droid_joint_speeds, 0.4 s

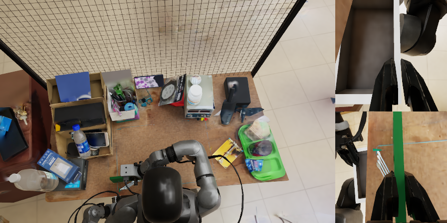R joints -92 -7 80 -6 97 44 -17, 124 163 55, -13 60 -79, 99 5 -12, 10. L joints 53 45 16 -4 5 -36 -61, -8 199 -46, 6 -65 -76, -98 -18 8, 8. Camera 2 -6 1095, 38 -1 -92, -5 -100 -1

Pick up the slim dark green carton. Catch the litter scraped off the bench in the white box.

[0.10, 0.04, -0.03, -0.13, 0.07, 0.02, -0.23, 0.92, 0.05, -0.07, -0.01, -0.11, 0.05, 0.07, 0.05, 1.00]
